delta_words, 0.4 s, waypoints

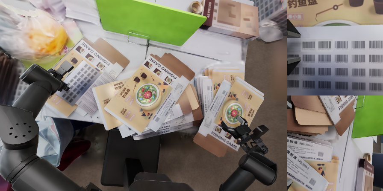R 631 721 -28, -21 58 79, 97 4 24, 107. L -346 894 160, 0 100 1, 80 1 -61, 35. Camera 939, 16 98 13, 99 -17 0

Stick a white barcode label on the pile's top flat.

L right 8 down 20 away 16 ccw 1 close 1
